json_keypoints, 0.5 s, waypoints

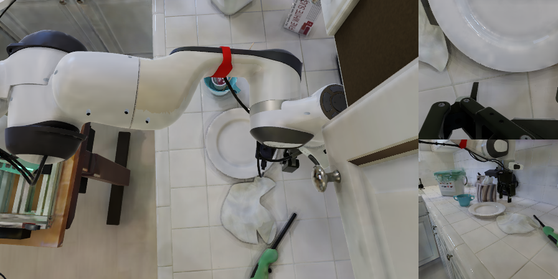R 775 18 47, -1 0 -100, 10 100 0, 91. Camera 574 -157 824, -1 23 -97, 100 6 0
{"arm": {"points": [775.7, 17.3, 166.8, 769.4, -37.3, 46.7, 780.3, 72.8, 47.0]}}

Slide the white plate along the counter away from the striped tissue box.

{"arm": {"points": [780.8, 19.7, 141.7, 774.6, -35.0, 21.6, 785.3, 75.1, 21.8]}}
